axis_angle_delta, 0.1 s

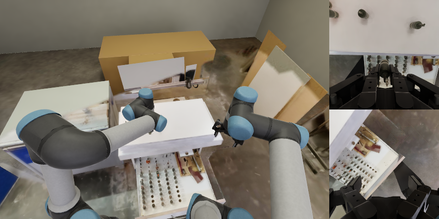R 327 -301 313, -3 0 -100, -64 -77 2, 85. L 521 84 135, -10 -2 -99, 17 -98 0, 17. Camera -102 -1 987, 69 -1 -73, -1 -100 0

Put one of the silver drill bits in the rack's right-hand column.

right position: 0.0 0.0 0.0
left position: -0.6 -0.5 0.5; rotation: -0.88 0.40 -0.27 0.1; gripper: 0.0
